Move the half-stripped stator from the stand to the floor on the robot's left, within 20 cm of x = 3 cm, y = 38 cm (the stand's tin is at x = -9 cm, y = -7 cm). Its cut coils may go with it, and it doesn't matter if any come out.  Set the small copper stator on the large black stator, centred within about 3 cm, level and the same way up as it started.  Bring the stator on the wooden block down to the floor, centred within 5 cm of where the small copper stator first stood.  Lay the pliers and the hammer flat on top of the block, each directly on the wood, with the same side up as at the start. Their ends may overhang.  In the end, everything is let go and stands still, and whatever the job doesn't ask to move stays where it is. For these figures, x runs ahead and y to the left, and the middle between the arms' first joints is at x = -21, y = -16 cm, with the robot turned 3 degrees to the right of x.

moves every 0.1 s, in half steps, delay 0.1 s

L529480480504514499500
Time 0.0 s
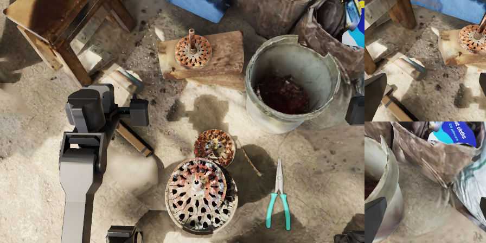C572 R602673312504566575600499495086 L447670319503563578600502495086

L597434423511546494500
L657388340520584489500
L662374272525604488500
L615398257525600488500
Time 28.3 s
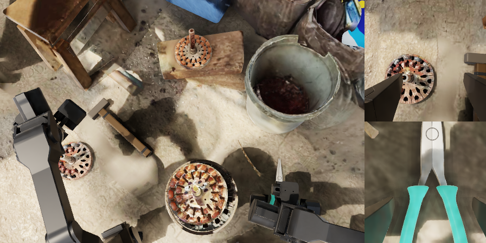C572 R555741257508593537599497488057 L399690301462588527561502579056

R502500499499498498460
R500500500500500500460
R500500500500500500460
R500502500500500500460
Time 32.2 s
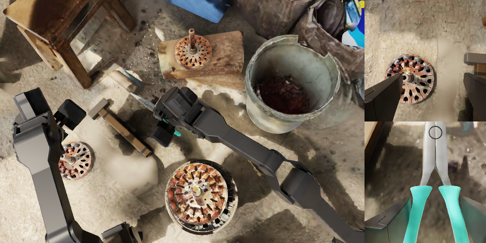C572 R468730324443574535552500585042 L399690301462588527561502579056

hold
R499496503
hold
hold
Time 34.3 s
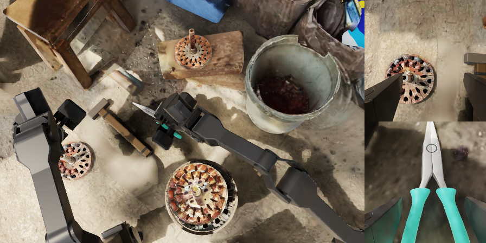C572 R467740324443574535552500586058 L399690301462588527561502579056

hold
R500504500
R501474497
R506446498
R520414496503502501500
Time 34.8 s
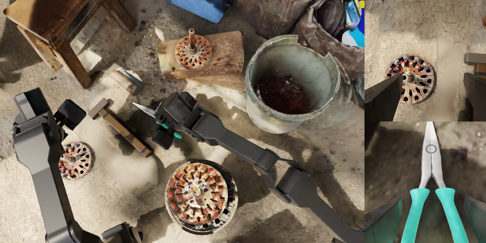C572 R467736324443575534552500586057 L399690301462588527561502579056

R529396493503504503500
R546392492501504504500
R553396489501504504500
R562402491503508503500
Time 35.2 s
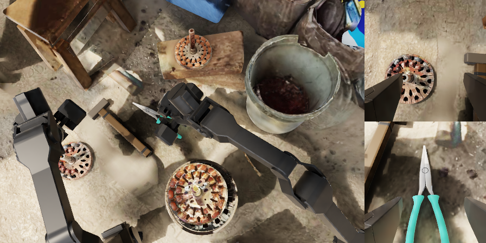C572 R474717323442573537554500584057 L399690301462588527561502579056

R565404487503508503500
R568408484501506504500
R575412486501508504500
R577414486503508503500
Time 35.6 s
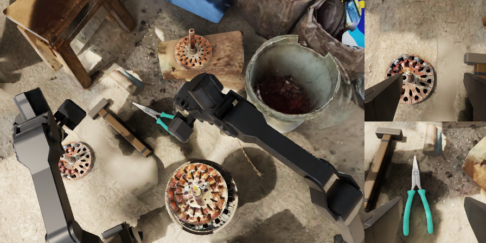C572 R486697321442570541558500582057 L399690301462588527561502579056

R579416483504508505500
R581418484504508505500
R584420486504510505500
R585420483504508505500
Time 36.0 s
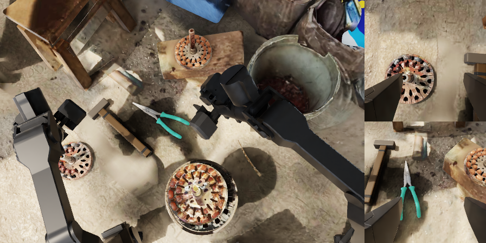C572 R504677318442567547564500577057 L399690301462588527561502579056

R587422483503508503500
R587424483503508503500
R587426483504510505500
R573440485504508505500
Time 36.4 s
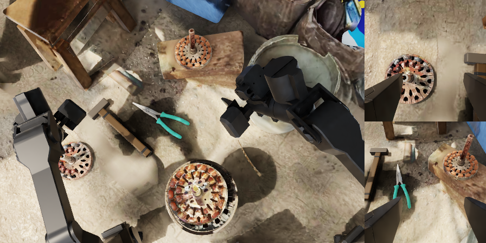C572 R519663315443564552568500574057 L399690301462588527561502579056

R560450489503506503500
R530474495
R510492497
hold
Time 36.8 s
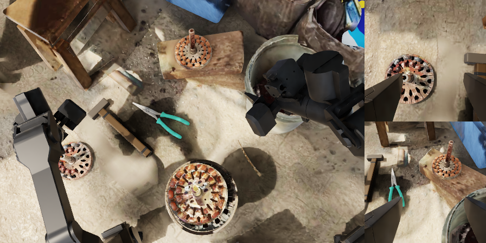C572 R529654313444562555570500571057 L399690301462588527561502579056

hold
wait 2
L507496515502506499500
L525492559504522501500
L554486617509542503500
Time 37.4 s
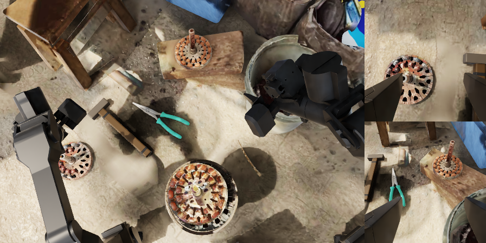C572 R529655313444562555570500571057 L400689303462588529564502577056

L592482668512560505500
L636482696516574505500
L682486702521584506500
L724494688523588505500
